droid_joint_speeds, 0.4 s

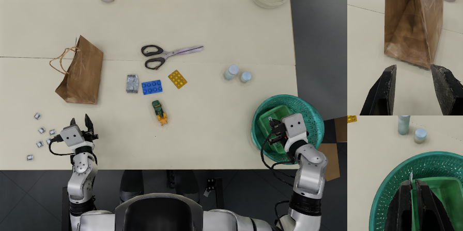R joints 17 -81 -41 -4 51 48 46, 262 -341 161, 69 22 -69, 38 -92 9, 3. L joints 7 20 17 -43 -43 47 27, 277 254 83, 89 26 -37, 31 -95 9, 36. Camera 163 4 855, 17 -6 -98, 0 -100 6

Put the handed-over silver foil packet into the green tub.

[-0.26, 0.04, 0.76, 0.37, -0.30, -0.43, -0.22, 1.00, -0.72, 0.09, 0.53, 0.79, -0.27, 0.52, 0.61, 0.56]
